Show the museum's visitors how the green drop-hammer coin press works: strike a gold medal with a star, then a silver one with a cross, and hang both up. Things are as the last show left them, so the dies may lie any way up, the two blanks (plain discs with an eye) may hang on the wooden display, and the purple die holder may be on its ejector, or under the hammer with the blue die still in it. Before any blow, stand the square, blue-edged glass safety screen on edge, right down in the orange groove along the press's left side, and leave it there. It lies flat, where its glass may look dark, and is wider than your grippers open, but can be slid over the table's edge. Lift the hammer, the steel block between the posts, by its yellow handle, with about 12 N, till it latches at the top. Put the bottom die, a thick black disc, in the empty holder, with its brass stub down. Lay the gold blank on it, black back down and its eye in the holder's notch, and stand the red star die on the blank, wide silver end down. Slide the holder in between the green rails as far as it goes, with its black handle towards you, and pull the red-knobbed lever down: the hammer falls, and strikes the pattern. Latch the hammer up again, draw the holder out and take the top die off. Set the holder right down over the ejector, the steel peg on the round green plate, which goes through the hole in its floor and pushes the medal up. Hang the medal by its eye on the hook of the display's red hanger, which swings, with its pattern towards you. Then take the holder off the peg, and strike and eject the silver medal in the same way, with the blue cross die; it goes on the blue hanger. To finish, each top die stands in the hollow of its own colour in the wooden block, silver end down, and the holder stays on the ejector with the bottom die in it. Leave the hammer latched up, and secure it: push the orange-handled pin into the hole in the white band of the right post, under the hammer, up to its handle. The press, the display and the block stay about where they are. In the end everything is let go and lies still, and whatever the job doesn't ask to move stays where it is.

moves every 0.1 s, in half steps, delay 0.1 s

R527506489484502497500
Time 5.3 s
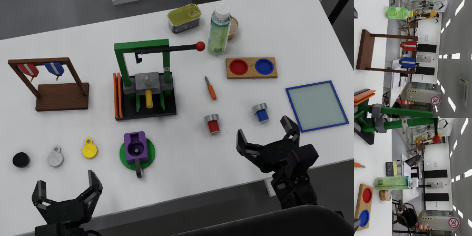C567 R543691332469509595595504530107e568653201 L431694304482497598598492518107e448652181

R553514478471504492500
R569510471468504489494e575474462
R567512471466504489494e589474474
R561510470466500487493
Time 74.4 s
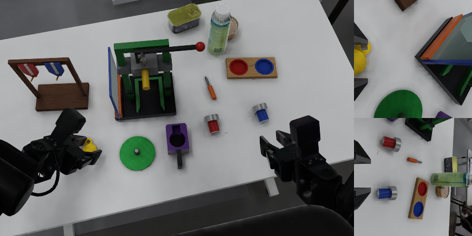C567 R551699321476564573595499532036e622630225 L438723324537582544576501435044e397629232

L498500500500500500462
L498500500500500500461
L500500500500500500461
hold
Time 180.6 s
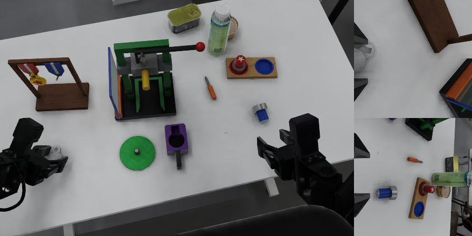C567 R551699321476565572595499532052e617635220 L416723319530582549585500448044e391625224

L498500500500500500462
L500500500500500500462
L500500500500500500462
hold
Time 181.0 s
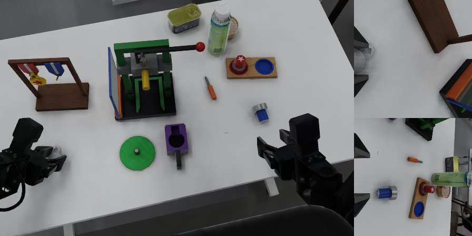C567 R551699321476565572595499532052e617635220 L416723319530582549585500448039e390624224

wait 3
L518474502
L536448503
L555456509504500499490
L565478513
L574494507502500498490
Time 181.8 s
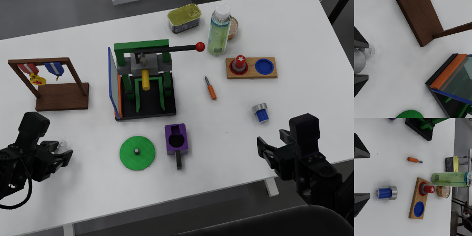C567 R551699321476565572595499532052e617635220 L423715320530581551586501448039e389623223

L558496504
L556496504501502496490
L562496505
L578494508503500496490
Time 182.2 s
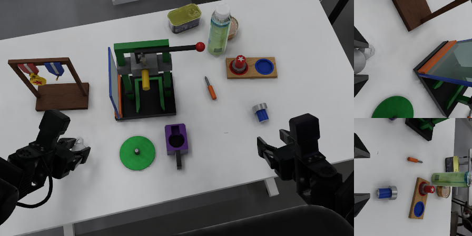C567 R551699321476565572595499532052e617635220 L435714321531580552586501448039e392626225

L558494508
L556494504
L564496505500500498490
L582490511
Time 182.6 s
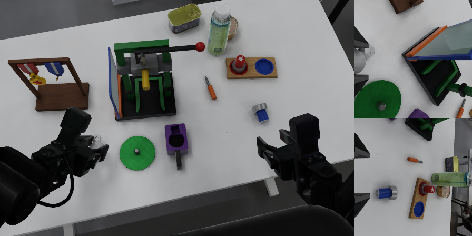C567 R551699321476565572595499532052e617635220 L447713323531579553586501449039e395629227

L558494508502502498490
L558492508e527526506
L563492509502500498490e533530509
L582490507503500495490
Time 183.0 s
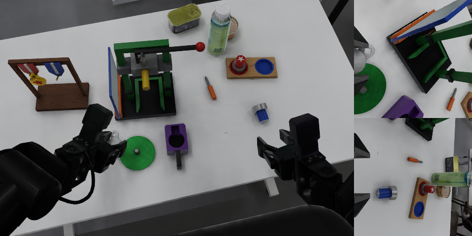C567 R551699321476565572595499532052e617635220 L458712325532577555586501449039e400634229

L557496502
L557496502500500498490
L564496505502500498490
L582494507
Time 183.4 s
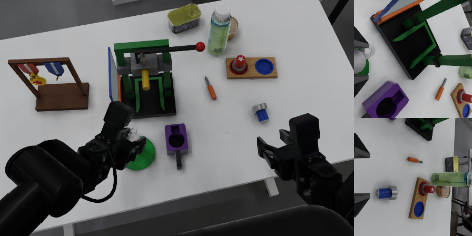C567 R551699321476565572595499532052e617635220 L471710327533575557586500449039e406638232

L556496504
L556492507502502498490
L553494509
L560494504502500498490
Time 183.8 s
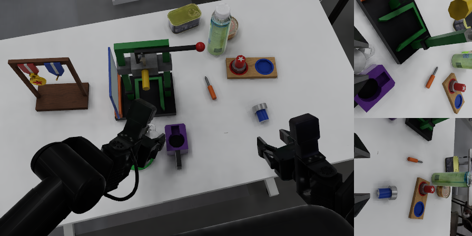C567 R551699321476565572595499532052e617635220 L482709328534574558586500449039e413641235

L548494506
L538496504
L530504502
L524506503502502500490
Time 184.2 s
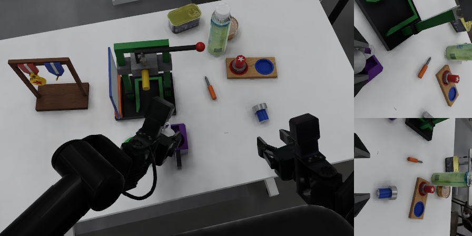C567 R551699321476565572595499532052e617635220 L491708329535573559586500449039e418644237

L518508502
L518504502
L518502502
L518502504
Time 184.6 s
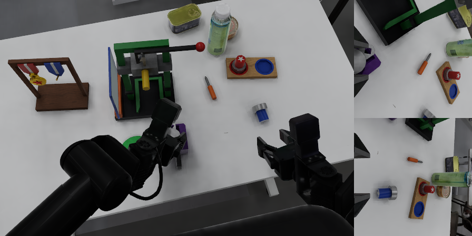C567 R551699321476565572595499532052e617635220 L494710329535573559586500449039e421645238

L517504506
L513500505
L507496504
L503496505
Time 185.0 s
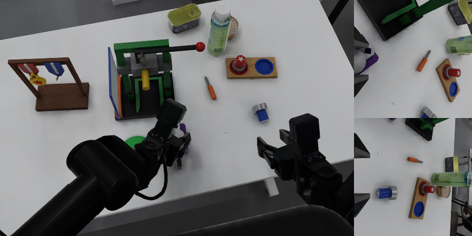C567 R551699321476565572595499532052e617635220 L497711329535573559586500449039e423645238

L502496502
L502496502
L502498502
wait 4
L500502498
L499506496
L496508491
L494510489
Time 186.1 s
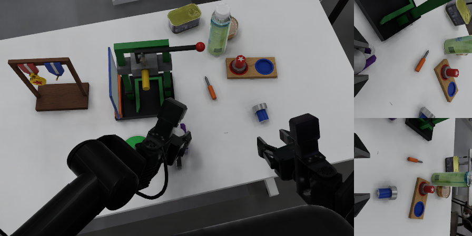C567 R551699321476565572595499532052e617635220 L497711330535572559586501449039e423645238

L494512489
L496510489
L494512489
L494512489498498500490
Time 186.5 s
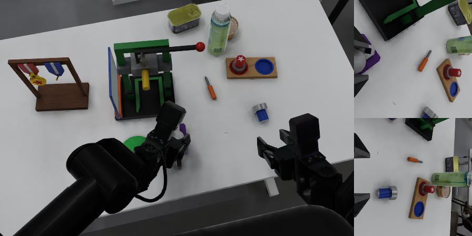C567 R551699321476565572595499532052e617635220 L496712328535572559586501449039e422646237

L496508491
L497506495
L496502497
L496502497
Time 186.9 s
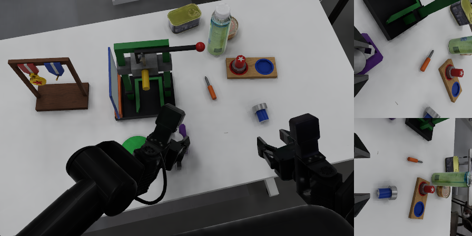C567 R551699321476565572595499532052e617635220 L496713327535573559586500449039e422646237

L496502497
L496504497
L498502498
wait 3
L498502500500500500516
L500502500500500500516
L500500500500500500513
hold
hold
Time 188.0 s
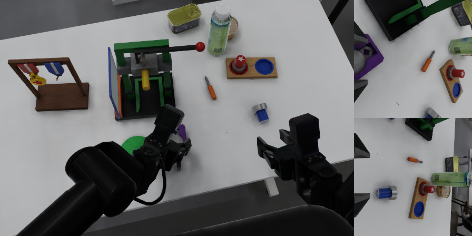C567 R551699321476565572595499532052e617635220 L495713327535573559586500450053e422646236

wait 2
L500482500
L500464500
L498456502
L497454504
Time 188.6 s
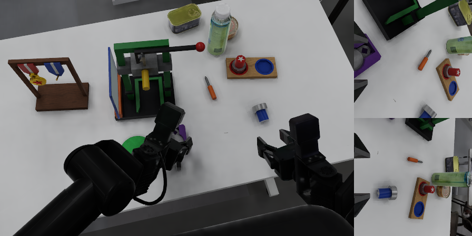C567 R551699321476565572595499532052e617635220 L496709327535573559586499450053e421645236

L497472504
L495490503
L494502499
L496500499
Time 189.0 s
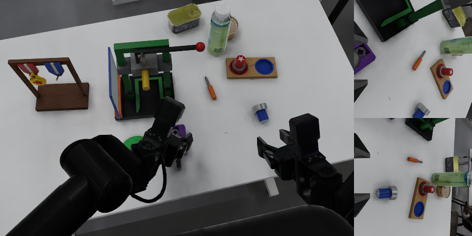C567 R551699321476565572595499532052e617635220 L496704327535572559586499450053e420645237

hold
hold
hold
hold
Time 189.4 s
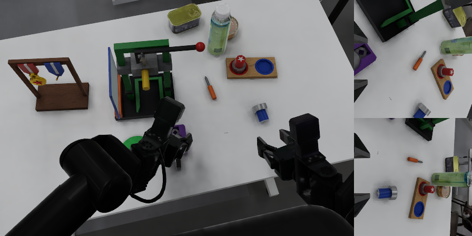C567 R551699321476565572595499532052e618634220 L496704327535573559586500450053e419645236

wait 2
R499502504503492495500 L471498490502494500500
R499504506504484489500 L443496480502488498500
R500504508505482485500 L428500471502486498500
R503502507504488491500 L453502478502490498500
R501504506504488491500 L453500478502490498500
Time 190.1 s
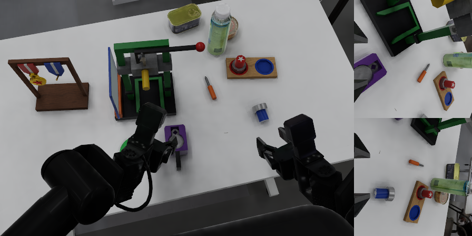C567 R551699322474565572591492541052e619633223 L485703324530572563590501456053e413643230

R503504507505484487500 L444496474502486498500
R500504508503480484500 L428498471502484498500
R501502506502488488500 L455502479500490498500
R500502508504488489500 L452502478500490498500
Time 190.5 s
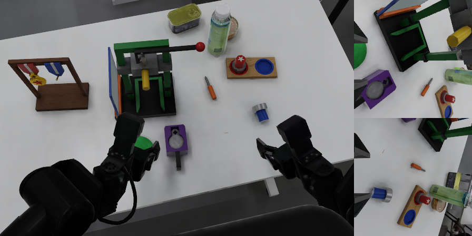C567 R551700323472565570585483550052e621631226 L474702320525570567593501464053e407641222

R501504506505484487500 L444494476503488496500
R502504509505482485500 L428498471504486501500
R501502506504488491500 L454502476502490500500
R501504506502488490500 L454502476500490498500
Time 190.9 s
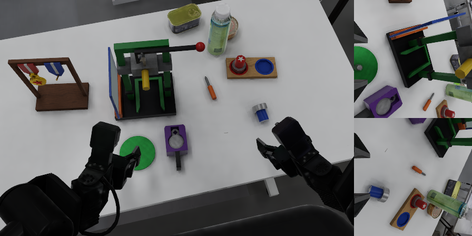C567 R551700324470565569577474558052e623629230 L463701316520569570596502471053e401638214

R503504507503484486500 L442496476503486496500
R504502511505482485500 L426498470502484500500e474474450
R502502509504488489500 L454502476500490500500
R501504506504488489500 L454500476502490498500
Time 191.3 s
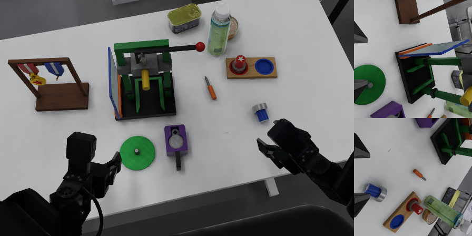C567 R551701325468566568568466565052e624627233 L451700312514568572598502479053e396633207

R501504506505484487500 L444496474505486497500
R502504509505482485500 L429500467502484498500
R503504507502488490500 L454502474500490500500
R501504506502488490500 L452500476500490500500
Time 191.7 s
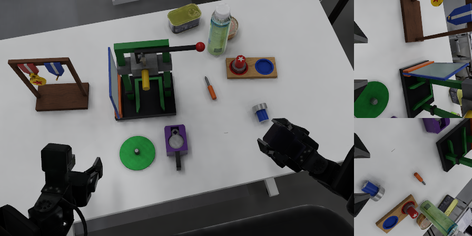C567 R551702326467567566557459571052e624626236 L440699308508566575599501488053e392628201

R502504509505484487500 L442496476502488498500
R502504509505482485500 L426498470502486500500
R503502507504488489500 L452502476500490500500
R502502509505484487500 L480506486
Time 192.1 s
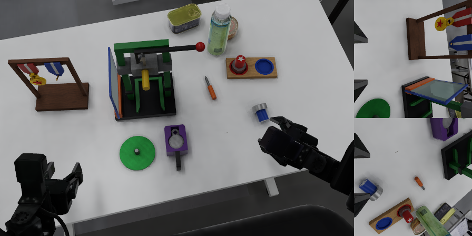C567 R552703327466568564545452575052e625624239 L429698304502565576600501496053e388622197

R502506511506474479500 L499504496
R503506515507470475500 L500500500
R501506515507472477500
R503504515509472477500
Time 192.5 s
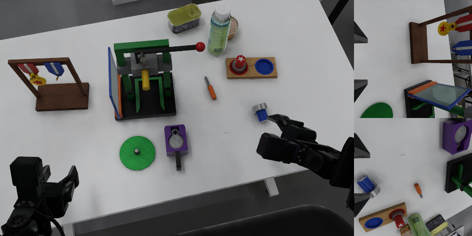C567 R552704329465571561523444579052e625623243 L428698302502565576600501497053e387620196

R503506513509470477500
R503506513507472475500
R503506515507472475500
R501504515509472477500
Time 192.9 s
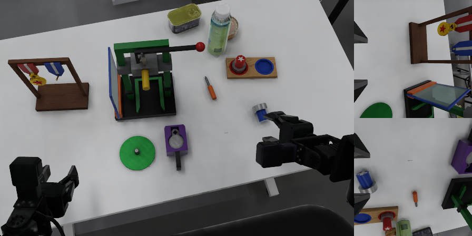C567 R552706331464574557496437578052e625621247 L428698303502565576600501497053e387620196

R505506515509472477500
R503508513507470477500
R503506515507472475500
R505504515509472475500
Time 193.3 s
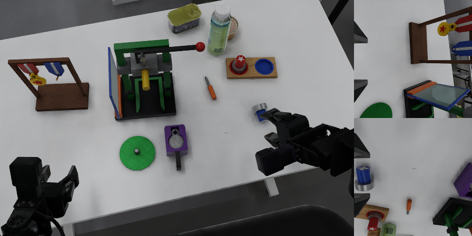C567 R553707333465577554469436571052e624620251 L428698303502565576600501497053e387620196

R501504515509472477500
R501506515507472477500
R499506516507470477500
R501506516509470477500
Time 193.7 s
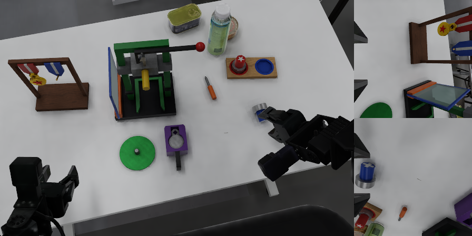C567 R553708335468580551444441558052e623619254 L428698303502565576600501497053e387620196

R501506516509472477500e491506512
R499506514507472477500e489506512
R499504514509472477500
R501504516509472477500
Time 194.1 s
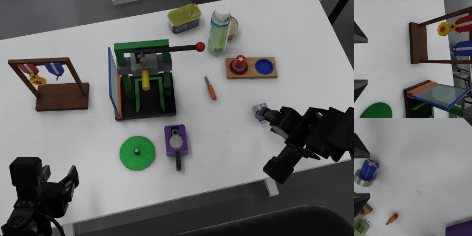C567 R554710338471582549423449540052e621620257 L428698303502565576600501497053e387620196

R499504514507472477500
R499504516509472477500
R499504516509470477500
R499506514507470477500
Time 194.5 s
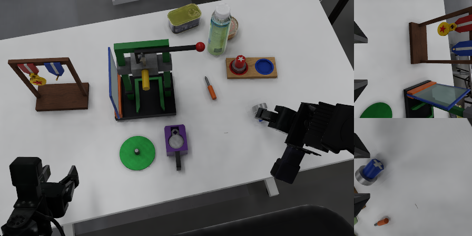C567 R554711340475584548409462519052e619619261 L428698303502565576600501497053e387620196

R501504516507472477500
R499502516509472477500
R499502516509472477500
R499504514507470477500
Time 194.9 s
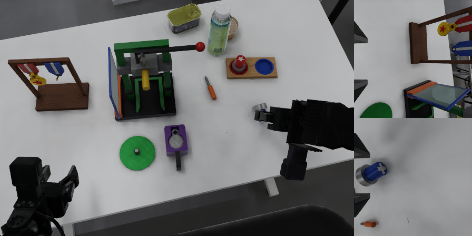C567 R555713342480585548402478497052e617618265 L428698303502565576600501497053e387620196

R499504516507470477500
R499504516509472477500
R497504516509472477500
R496502509505482487500
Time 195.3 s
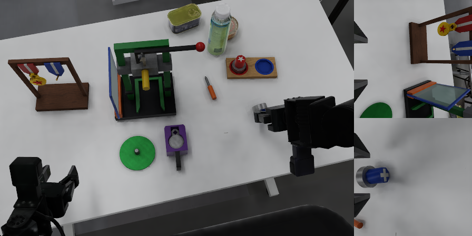C567 R555714345484586549403496476052e614618269 L428698303502565576600501497053e387620196

R495498505501494496500
hold
hold
hold
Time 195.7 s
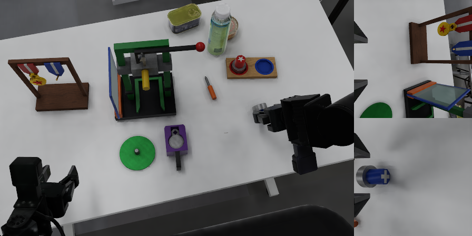C567 R555714345485586549404500471052e612618271 L428698303502565576600501497053e387620196

hold
R498514502
R500526502
R498530500
R501526496500502500500
R499520496
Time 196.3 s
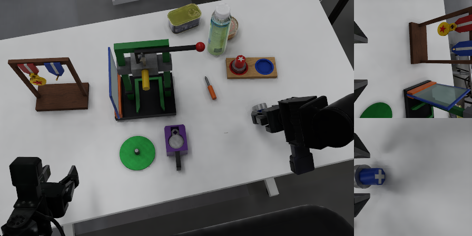C567 R555718346485586549404500471052e611619271 L428698303502565576600501497053e387620196

R501518496
R498518498
R500518498
R499516496
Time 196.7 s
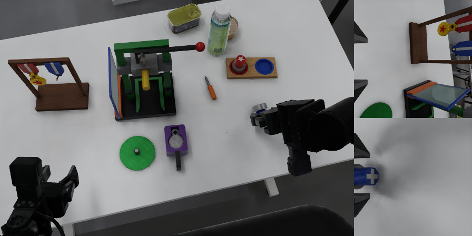C567 R555721346486586550404500472052e609621271 L428698303502565576600501497053e387620196

R500510498500500500489
R498506498500498500489
R500502498500500500460
R500500498500500502460
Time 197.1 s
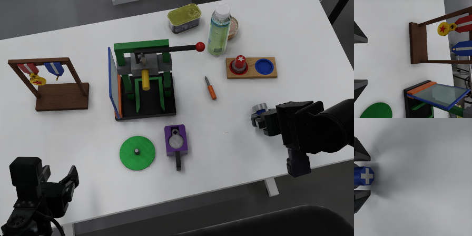C567 R555723346486586550404501471037e609622271 L428698303502565576600501497053e387620196

R498500498500500502469
R500500498500500500475
R500500498500500500475
R500500500500500500475
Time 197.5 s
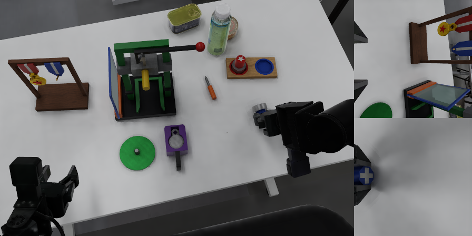C567 R554723346485586550404500471026e609622271 L428698303502565576600501497053e387620196

hold
R495474497497504505490
R491448496494510509490
R482452500492518517490
R471470500491524525490
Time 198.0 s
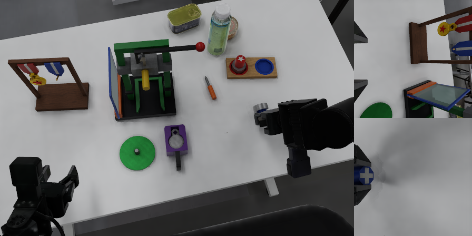C567 R553718344484587547403494477026e611620271 L428698303502565576600501497053e387620196

R471486494489526524490
R473490490487524524490
R471488492486524526490
R471486492486526526490
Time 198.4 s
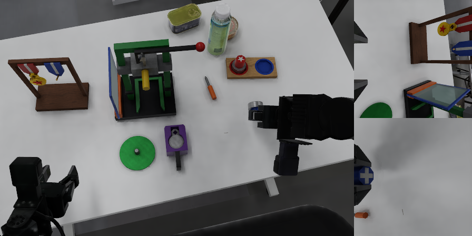C567 R547714343476587543403475496026e612621269 L428698303502565576600501497053e387620196

R471488492487526524490
R471488492489524524490
R471488492489524524490
R469488490486526526490
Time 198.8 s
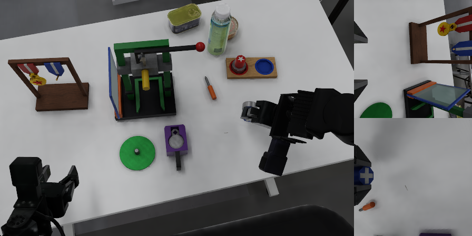C567 R542712341468586540410459517026e612622267 L428698303502565576600501497053e387620196

R469488490486526526490
R469488490487524524490
R468488489486524526490
R468488489486526526490
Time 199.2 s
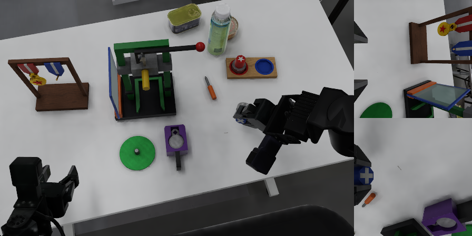C567 R536709339460583538424446538026e613625264 L428698303502565576600501497053e387620196

R468490489486524526490
R466488487486524526490
R468488489486526526490e493526474
R466490489486524526490e491528474
